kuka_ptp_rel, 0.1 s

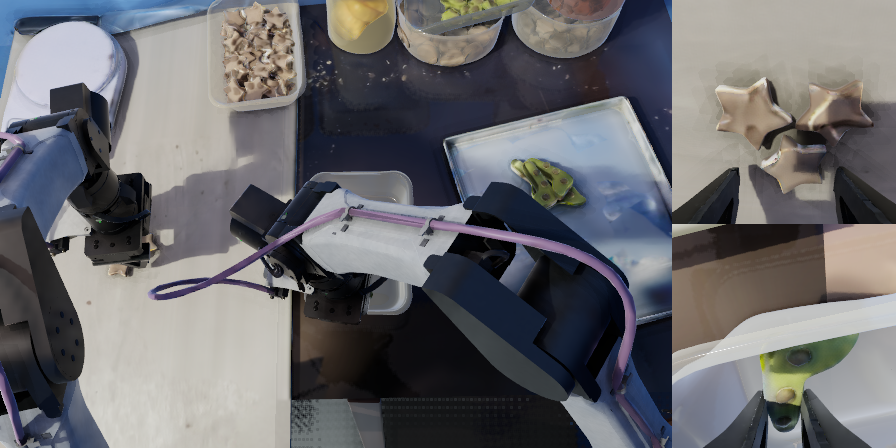R joints 47 125 84 -52 10 -23, 279 10 19, 9 -16 -98, 93 -33 14, 17. L joints 3 121 84 -54 0 -84, 381 270 43, -2 -1 -100, 100 -6 -2, 48. Camera -1 8 860, 41 1 -91, -14 -99 -8

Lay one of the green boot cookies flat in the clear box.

R: PTP_REL {A1 0.06, A2 0.14, A3 -0.12, A4 0.10, A5 -0.01, A6 -0.01}
R: GRIP(14.5)
L: PTP_REL {A1 0.00, A2 0.07, A3 -0.23, A4 0.30, A5 0.00, A6 0.00}
L: GRIP(47.4)
